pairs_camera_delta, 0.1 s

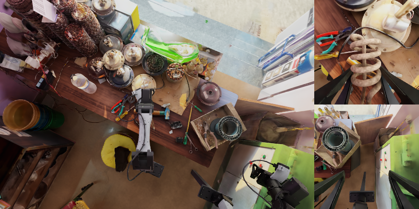R 527 326 854, 20 -30 93, 91 41 -6, 98. L -89 -9 1091, -19 -13 97, 86 -51 10, 57. Camera 1196, 0 -15 -99

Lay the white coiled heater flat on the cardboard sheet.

R: position x=+0 y=+0 z=+0 | L: position x=+30 y=+0 z=-13 rotation rx=+3.3 ry=-3.9 rz=-12.2 grip=-40
